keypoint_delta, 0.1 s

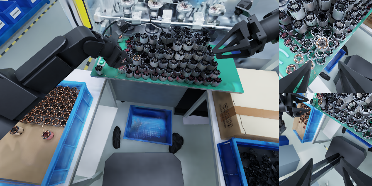R 234 257 285, -73 68 2, 65 68 33, 51. L -57 357 368, 56 74 37, 56 -1 -83, 52. Base. Camera 717, 0 87 50, 100 0 0

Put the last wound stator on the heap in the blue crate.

R500500500497497498502503502 L502503502503500497498500504
